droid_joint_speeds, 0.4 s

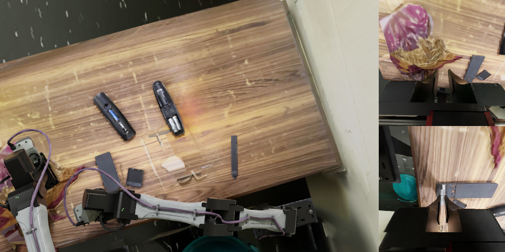R joints 69 140 128 -56 -10 -25, 179 198 51, -3 41 -91, 99 11 2, 9. L joints 10 86 69 -51 -1 -1, 309 369 126, 38 9 -92, 21 -98 -1, 27. Camera 187 -36 1438, 13 -3 -99, -25 -97 0

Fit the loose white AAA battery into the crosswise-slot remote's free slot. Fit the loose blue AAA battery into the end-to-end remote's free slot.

[0.01, 0.03, -0.01, 0.02, 0.00, -0.02, 1.00, 0.01, 0.00, -0.01, 0.02, 0.01, 0.01, 0.68]
